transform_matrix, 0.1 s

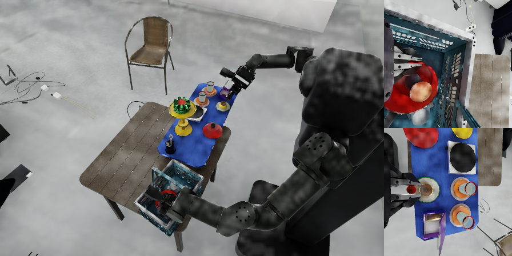R 452 -337 234, 38 -3 -92, -5 -100 1, 20. L 546 407 72, 45 -3 -89, -6 -100 1, 7. Camera 228 750 1192, 26 -60 -75, -92 -39 0
right matrix: 0.923 -0.051 0.380 0.452 -0.044 -0.999 -0.026 -0.337 0.381 0.007 -0.925 0.234; gripper: 0.020
left matrix: 0.889 -0.060 0.453 0.546 -0.050 -0.998 -0.034 0.407 0.454 0.007 -0.891 0.072; gripper: 0.007

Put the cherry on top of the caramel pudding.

right matrix: 0.924 -0.051 0.379 0.451 -0.044 -0.999 -0.026 -0.336 0.380 0.008 -0.925 0.234; gripper: 0.000
left matrix: 0.890 -0.060 0.452 0.546 -0.051 -0.998 -0.032 0.407 0.453 0.005 -0.891 0.070; gripper: 0.000
